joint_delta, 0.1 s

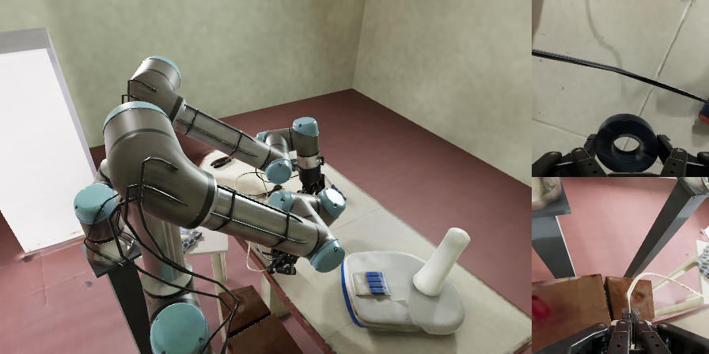R joints 74 -88 127 -103 -78 0, 331 -170 69, -36 32 -88, 36 91 18, 4. L joints 53 -59 91 -130 -97 39, 612 -62 86, 4 -19 -98, 97 24 -1, 73. Camera -110 -687 914, 51 62 -60, 78 -63 0

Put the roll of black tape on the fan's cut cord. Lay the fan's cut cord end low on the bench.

R584649367596610734496 L516380665490452751460
